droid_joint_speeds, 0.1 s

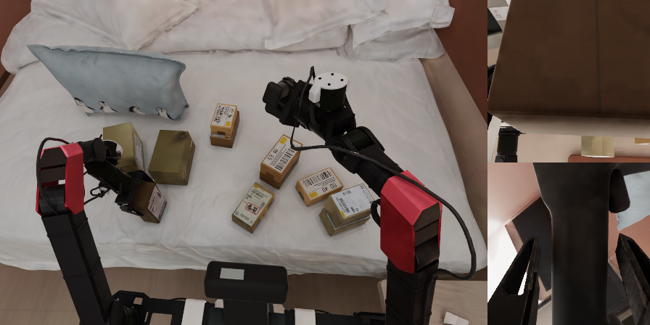R joints 29 119 -113 7 2 123, 507 -48 430, 81 51 -27, -50 37 -79, 44. L joints 14 128 -83 52 -26 -68, 337 342 116, -5 -45 -89, 99 -10 0, 100. Camera 3 -6 919, 52 6 -85, 8 -100 -2

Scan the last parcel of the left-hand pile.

[0.00, 0.00, 0.00, 0.00, 0.00, 0.00, 1.00, -0.04, -0.09, 0.01, 0.00, 0.05, -0.06, 0.00]
